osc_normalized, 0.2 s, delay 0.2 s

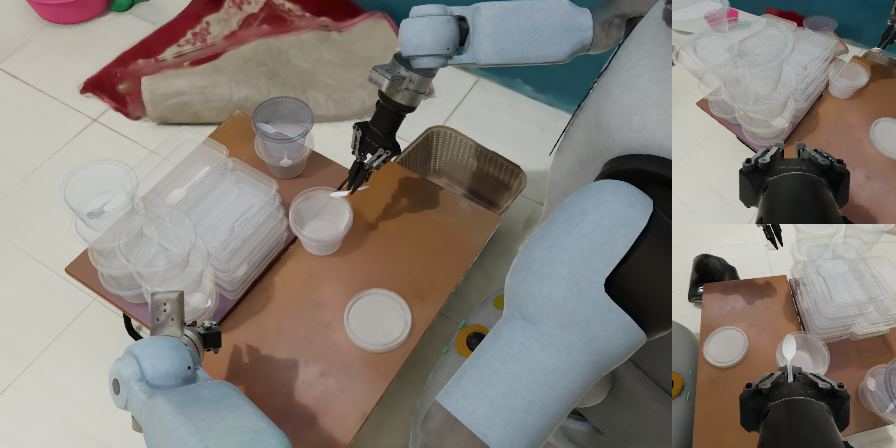R 433 -62 149, 13 51 -85, 98 -21 3, 8. L 484 289 137, 36 -53 -77, -82 -57 0, 19. Camera 16 616 1143, 32 -49 -81, -83 -56 0

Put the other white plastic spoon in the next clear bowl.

[0.121, 0.108, -0.037, 0.055, -0.003, -0.073, 0.94, 0.000, 0.000, 0.000, 0.000, 0.000, 0.000, 0.65]
